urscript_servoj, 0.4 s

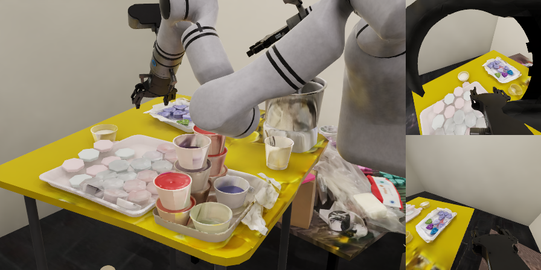R joints 23 83 -52 -56 -107 -71 124, 528 -429 154, 78 29 -55, 36 -93 2, 62. L joints -43 -105 80 99 140 89 -176, 492 110 137, 57 -36 -73, -55 -83 -2, 62. Camera -139 820 462, 52 -75 -40, -82 -57 0
servoj([0.4080, 1.4566, -0.9030, -0.9804, -1.8716, -1.2366, 2.1710]) # right
rq_move(0) # right
servoj([-0.7498, -1.8400, 1.3937, 1.7268, 2.4460, 1.5513, -3.0688]) # left
rq_move(0) # left

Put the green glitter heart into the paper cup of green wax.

servoj([-0.9575, -1.8680, 1.4475, 1.5308, 2.4666, 1.5832, -3.1153]) # left
